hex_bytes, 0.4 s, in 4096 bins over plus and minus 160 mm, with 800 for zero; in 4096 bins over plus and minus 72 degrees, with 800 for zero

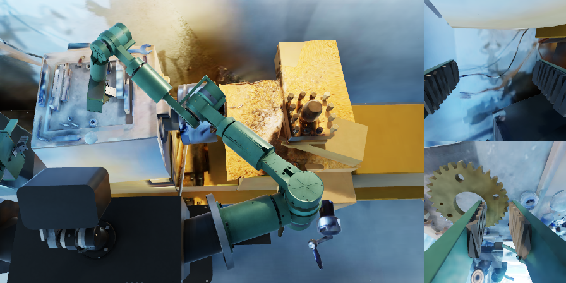R -370 945 472, -35 94 2, -1 1 -100, 24. L -690 1085 416, -1 38 93, -1 93 -38, 80. Camera 1308, 1 94 33, 100 -1 0

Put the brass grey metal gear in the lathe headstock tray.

7DD82087B7FC8057FDD998008008008028017FB000
